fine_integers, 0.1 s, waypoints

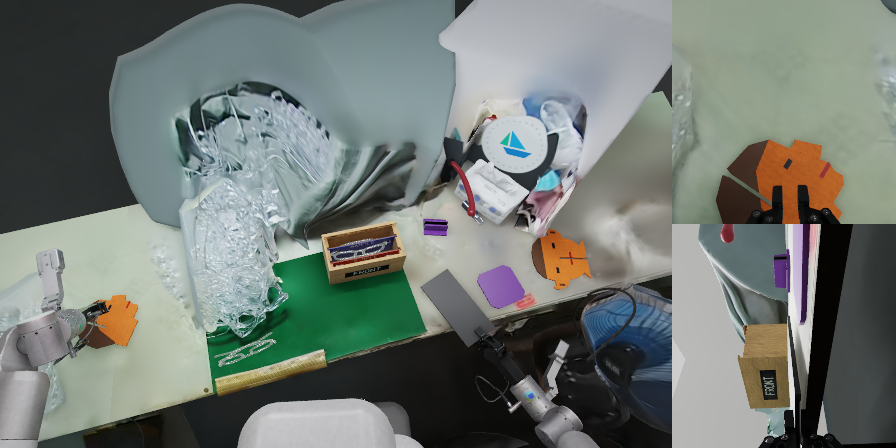R 313 -362 7, 86 51 0, 0 0 -100, 4. L 411 523 86, 48 13 -87, 27 -96 1, 12. Camera 73 -12 1133, 44 -2 -90, -6 -100 -1
31336,-36190,739,-14148,8150,-8064,393,41119,52317,8587,-29468,-4031,-7901,1215

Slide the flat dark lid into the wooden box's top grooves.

31351,-36251,309,-14127,8143,-8064,0,41195,52326,8581,-29378,-4072,-7920,1106
